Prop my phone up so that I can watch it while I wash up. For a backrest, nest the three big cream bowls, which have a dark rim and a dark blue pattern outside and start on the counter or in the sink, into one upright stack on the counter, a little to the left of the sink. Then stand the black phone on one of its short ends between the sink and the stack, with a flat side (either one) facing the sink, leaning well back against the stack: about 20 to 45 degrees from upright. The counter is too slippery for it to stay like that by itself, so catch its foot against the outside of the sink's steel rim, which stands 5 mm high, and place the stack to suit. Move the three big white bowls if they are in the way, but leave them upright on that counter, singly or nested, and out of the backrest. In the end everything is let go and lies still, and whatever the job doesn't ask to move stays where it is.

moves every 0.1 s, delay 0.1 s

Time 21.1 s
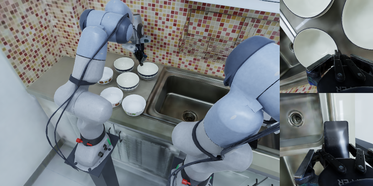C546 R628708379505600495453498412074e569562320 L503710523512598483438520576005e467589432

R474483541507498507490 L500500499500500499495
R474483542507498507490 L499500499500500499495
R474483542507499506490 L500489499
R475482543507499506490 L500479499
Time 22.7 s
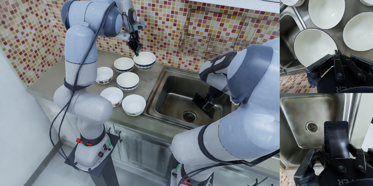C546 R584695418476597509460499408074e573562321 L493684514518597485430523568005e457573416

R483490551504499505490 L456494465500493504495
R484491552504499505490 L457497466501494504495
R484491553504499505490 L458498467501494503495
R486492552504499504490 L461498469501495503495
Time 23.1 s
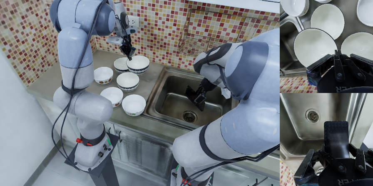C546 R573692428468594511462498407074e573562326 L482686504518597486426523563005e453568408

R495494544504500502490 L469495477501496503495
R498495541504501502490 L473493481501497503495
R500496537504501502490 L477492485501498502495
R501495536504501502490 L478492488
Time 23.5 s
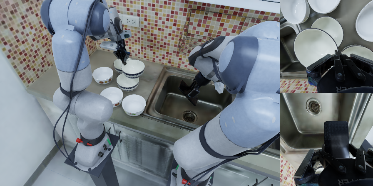C546 R567690435464592512463497407074e571562332 L475689497519597486423523559005e449566403

R502496534504501501490 L479492490
R504496532503501501490 L481491492501500503495
R506497530503501500490 L484489494
R507498530503501500490 L485489495501500502495
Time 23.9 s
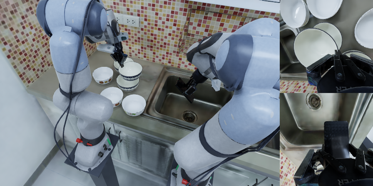C546 R563689438461591512464497407074e570562335 L471690493518597486422523558005e448565400

R508498530504501500490 L486488496
R507499529504501500490 L485489497502500502495
R507499529504501500490 L486489497
R509499526503502499490 L488488498
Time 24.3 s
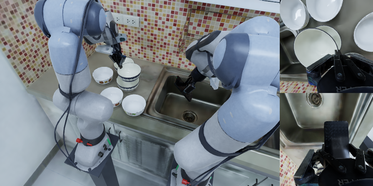C546 R562689440460591512465497406074e570562336 L469691492519597487421523557005e447564399

R511499525503502499490 L490487499
R512500523503502499490 L491486501
R513500522503502499490 L492486503
R513500522503502499490 L492486503
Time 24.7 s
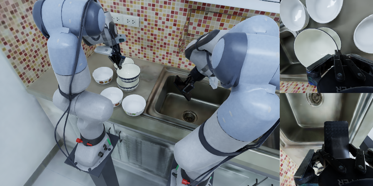C546 R561688441459591512465497406074e569562338 L468691491518597487422522558005e447564398

R513500522503502499490 L494487503
R513501520503502498490 L497490501
R510502514 L500494499
R505503507 L502498498
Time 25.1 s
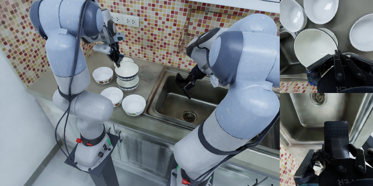C546 R564688446460590515464499407074e568562340 L466687492517598489422520559005e446563396

R502502502 L502501499
R500501500 L502502500
R499499498 L502502502
R499498498 L501502502
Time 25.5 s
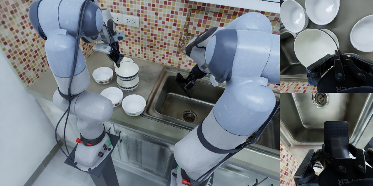C546 R565689447461591515463500407074e567562342 L467687491517598488422521559005e446563395

R499498497 L500502503
R499498497 L499502503
R498498497 L499502503
R498498497 L499502503
R498498497 L500502503
R498498497 L500501502
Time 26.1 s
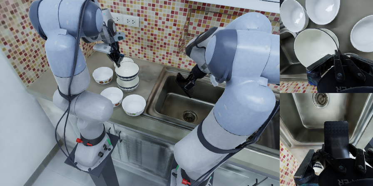C546 R565689447462591515463500407074e567562342 L466687491517598488421521558005e446563396

R498498497
R499498498
R499498499
hold
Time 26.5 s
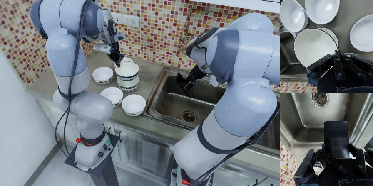C546 R564688446461591516463500407074e568562341 L466688492517598488421521558005e446564396

hold
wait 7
L500510500500499501495
L500520501
L500531501
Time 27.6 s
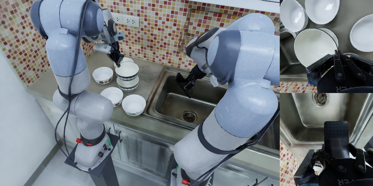C546 R564688446461590516463501407074e568562341 L466688492516598487421521558005e446564398

L500540502
L502540503
L504536502
L505528501
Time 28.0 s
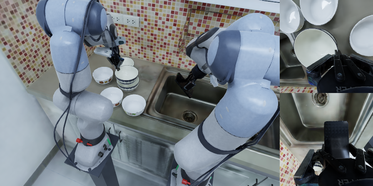C546 R564688446461590516463501407074e568562341 L465698492513598486421519558005e448565402

L506523501502500498495
L506518501503500497495
L506516501503499497495
L505513500503499497533
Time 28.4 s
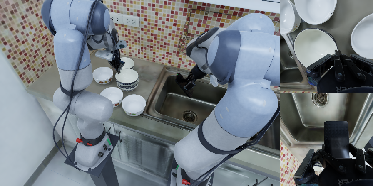C546 R564688446461590516463501407074e568562341 L465702492513598486421519558005e450567406

L504510500502499497533
L504508500502499497533
L504507499502499497522
L503507499502499498510
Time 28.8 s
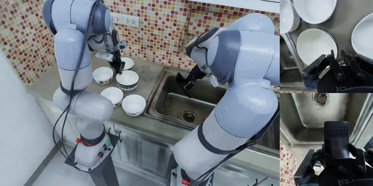C546 R564688446461591516463500407074e568562341 L466703492513598486421519558038e450567406

L503507499502499498500
L502508499
L502507497
L501506498
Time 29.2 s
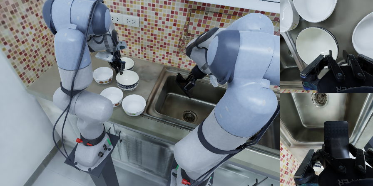C546 R564689446461591516463500407074e568562341 L466704492515598488421519558038e450567406

L500503499
hold
hold
L498488502
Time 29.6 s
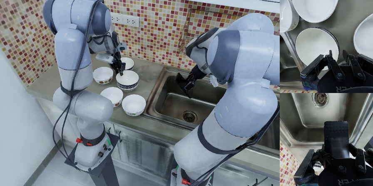C546 R564688446461591516463501407074e568562341 L466705492515598488421519558038e450567406

L496477504
L493467512
L490459519
L485466529499500500507
L482477538498500501507
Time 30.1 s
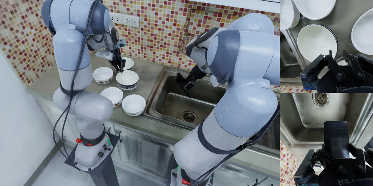C546 R564688447461591516463501407074e568562341 L467698497517598490421520558038e450567406

L480490543498501502507
L481501547497501502500
L482508551496501502500
L484510552496501502500
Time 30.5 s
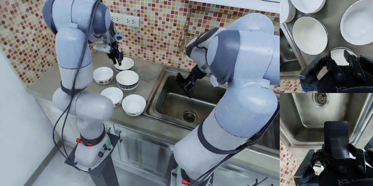C546 R564688447461591516463501407074e568562341 L462695508517598491421519558044e450570412

L486509554496501501500
L487507551497501500500
L490504540497501500500
L491503534497500500500
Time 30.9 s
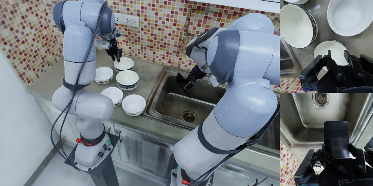C546 R564688447461591516463501407074e568562341 L459698522516598490421519558044e451576422

L493501528497500500500
L494499525
L494499522
L494498519
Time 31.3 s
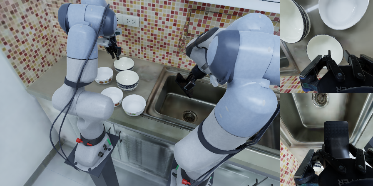C546 R564688447461591516463501407074e568562341 L457699529516598490421519558044e452581428

L495499516
L495499514
L496498513
L496498512
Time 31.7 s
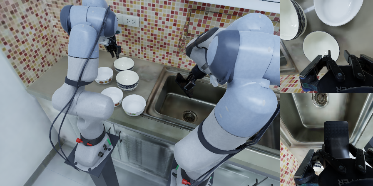C546 R564688447461591516463501407074e568562341 L456700533516598490421519558044e452583431

L496498511
L496498508
L497498506
L498497504
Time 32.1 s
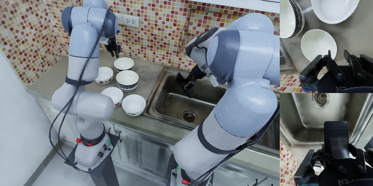C546 R564688447461591516463501407074e568562341 L456700535516598490421519558044e452585433

L498497502
L498496501
L498496501
L498497502
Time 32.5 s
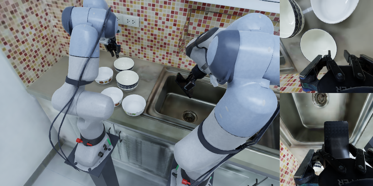C546 R564688447461591516463501407074e568562341 L456700535516598489421520558044e452586434

L499498502
hold
hold
hold
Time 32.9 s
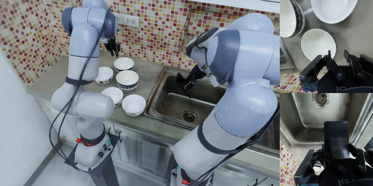C546 R564688447461591516463500407074e568562341 L456699536517598488421521558044e451586434

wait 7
L500508499
L500516499
L502525498
L503532497
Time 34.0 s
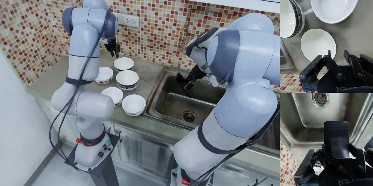C546 R564688447461591516463500407074e568562341 L456701536516598487421521558044e452587435

L504531498
L504526498
L503517499
L502509500
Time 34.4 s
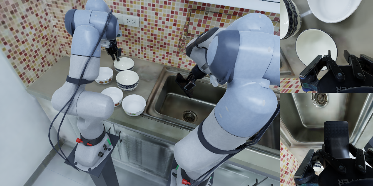C546 R564688447461591516463500407074e568562341 L457709535515598486421521558044e452590437

L501504500
L501502500
L501502500502500498460
L501502500502500498460
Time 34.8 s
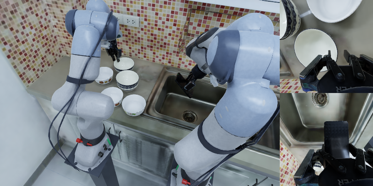C546 R564688447461591516463500407074e568562341 L457709535515598486421521558044e452590438

L501502499502500498460
L500502498501500499471
L501500497500500499485
L500499498500500500495
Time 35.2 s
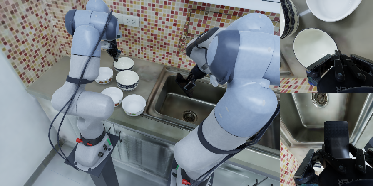C546 R564688447461591516463500407074e568562341 L457710535517598487421521558005e452590438

L500499498500500500495
L500499498500500500495
hold
hold
hold
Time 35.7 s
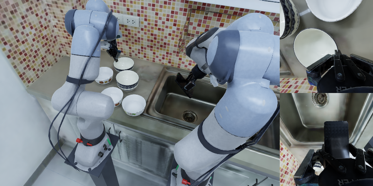C546 R564688447461591516463500407074e568562341 L457710535517598488421521558005e452589437

hold
L500488499
L500477499
L500463499
L500450499
L499442498
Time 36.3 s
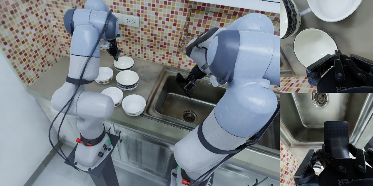C546 R564688447461591516463500407074e568562341 L458705535518598488422521558005e452587435

L497439497
L496441493
L495444489498499503495
L497450481498499504495
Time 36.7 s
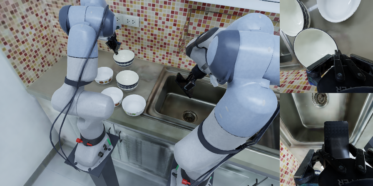C546 R564688447461591516463500407074e568562341 L459690534520597489423523559005e450581429

L498454473498499504495
L500463463498498504495
L503470455498498504495
L505479450499498504495
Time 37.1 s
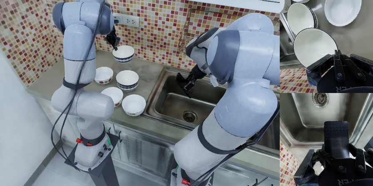C546 R564688447461591516463500407074e568562341 L460680527520597488423523559005e449575421

L506485447499499504495
L506491449500498504495
L505494450501498504495
L505497452501498504495
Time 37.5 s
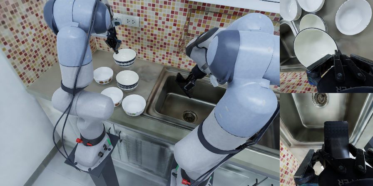C546 R564688447461591516463500407074e568562341 L463678511520597486423525559005e448568410

L504497456502498504495
L502495468502498504495
L502496475502498504495
L501497481502498504495
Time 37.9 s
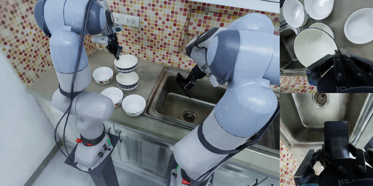C546 R564688447461591516463500407074e568562341 L465680499520597486423525559005e446565400

L500498486502498504495
L500497489502498504495
L500496492502498504495
L499493497502498504495
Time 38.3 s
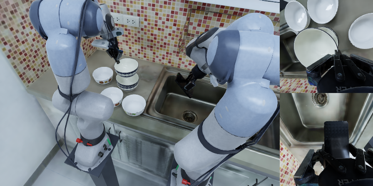C546 R564688447461591516463500407074e568562341 L466683493520597486423524559005e445563396

L499493500502498503495
L498494503502498503495
L498496503502498503495
L499498503502498503495
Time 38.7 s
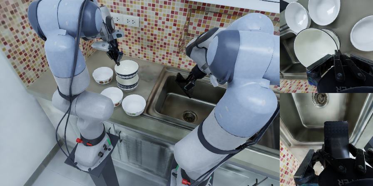C546 R564688447461591516463500407074e568562341 L466684491519597486423524559005e445563395

L500497504502499503495
L500494505502499503495
L500491507502499503495
L499490508502499503495
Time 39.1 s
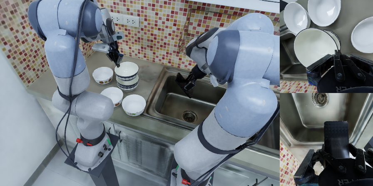C546 R564688447461591516463500407074e568562341 L466686490519597486422524559005e445563395

L499489509502498503495
L499489509502498503495
L499490508
L499491506
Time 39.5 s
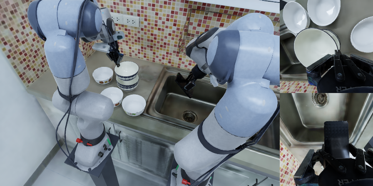C546 R564688447461591516463500407074e568562341 L466685490517598487422521558005e445563394

L499494505
L498498504
L498500502
L498502500
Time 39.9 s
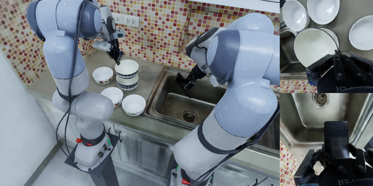C546 R564688447461591516463500407074e568562341 L466683492517598489421520558005e445563393

L499502499
L500502499
L501502499
L501502500
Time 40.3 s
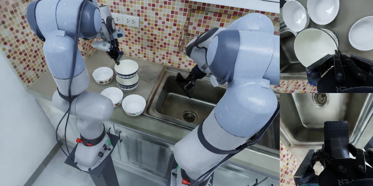C546 R564688447461591516463500407074e568562341 L466683491517598489421520558005e445563393

L500502501
L500502502
L500502502
hold
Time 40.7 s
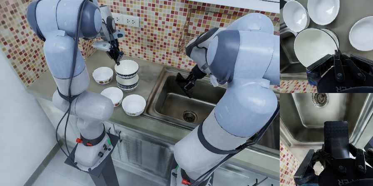C546 R564688447461591516463500407074e568562341 L466683492516598488421520558005e445563394

hold
hold
hold
hold
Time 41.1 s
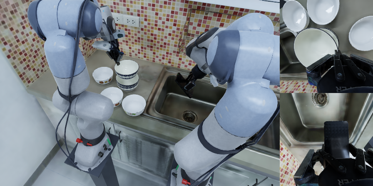C546 R564688447461591516463500407074e568562342 L466684492516598488421520558005e445563395

hold
R491502504500500501490 L501509501
R481505508 L501519502
R468508514501500503490 L501530503
R458511519501500504490 L502538504500501500495
R454514524502500504490 L503537504
R455517526502500503490 L504533503
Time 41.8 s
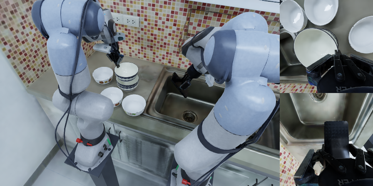C546 R554689449457589515463498407074e565562345 L465692492514598486421520558005e447564399

R457518527503500502490 L506525503502500498495
R459518527504500502490 L506519502503500497495
R460517526504500502490 L506515502503500497495
R460516526504500502490 L505514501503500497495
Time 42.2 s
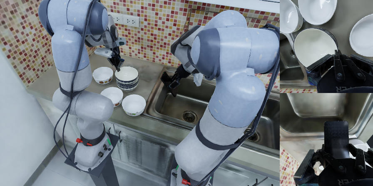C546 R541693454454587515464497407074e559564352 L465698493513598485421520558005e449566404

R460516526504500502490 L503511501503499497533
R460515526504501502490 L503509500503499497533
R460516526505501502490 L503506500503499497533
R460516526505501502490 L503506499503499497522
